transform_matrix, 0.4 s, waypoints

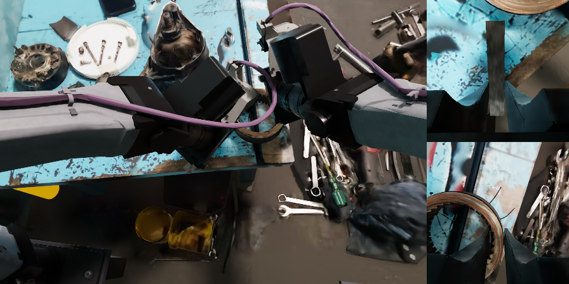R 348 -76 31, 59 26 -76, 44 -90 4, 17. L 239 57 25, 32 -22 -92, -61 -79 -2, 18. Camera 54 -17 562, 35 10 -93, 12 -99 -6
right matrix: 0.675 0.443 0.589 0.348 0.360 -0.896 0.262 -0.076 0.644 0.035 -0.764 0.031; gripper: 0.017
left matrix: 0.726 -0.608 0.320 0.239 -0.566 -0.793 -0.224 0.057 0.390 -0.019 -0.921 0.025; gripper: 0.018

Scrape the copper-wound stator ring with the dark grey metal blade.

right matrix: 0.685 0.461 0.564 0.341 0.358 -0.888 0.290 -0.068 0.634 0.004 -0.773 0.027; gripper: 0.000
left matrix: 0.592 -0.751 0.294 0.269 -0.680 -0.661 -0.318 0.060 0.433 -0.012 -0.901 0.035; gripper: 0.005
